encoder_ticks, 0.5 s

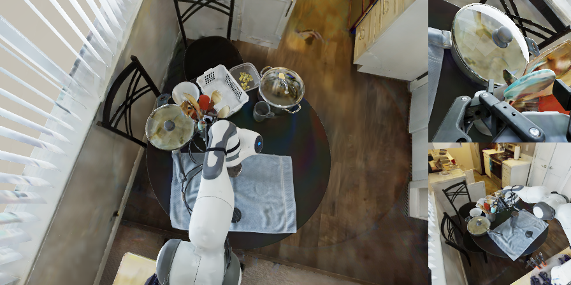R joints 4 55 -2 -73 66 123 21, 783 194 233, 18 77 -61, 78 26 56, 79. Camera 474 24 1228, 25 9 -96, 30 -95 -1
2089,2671,2030,1219,2798,3444,2284,79

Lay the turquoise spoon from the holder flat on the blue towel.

2096,2697,2031,1252,2800,3452,2304,75
